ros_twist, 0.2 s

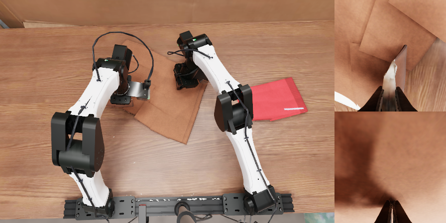R 446 -19 18, -18 29 -94, -96 -27 10, 0. L 387 192 76, 9 5 -99, -99 4 -9, 12. Camera 35 36 906, 33 0 -94, -2 -100 0

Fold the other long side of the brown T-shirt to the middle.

right_twist: {linear: {x: 0.000, y: 0.000, z: 0.002}, angular: {x: 0.00, y: 0.00, z: 0.00}}
right_gripper: {position: 0.000}
left_twist: {linear: {x: 0.010, y: 0.012, z: 0.014}, angular: {x: 0.05, y: -0.24, z: 0.01}}
left_gripper: {position: 0.000}
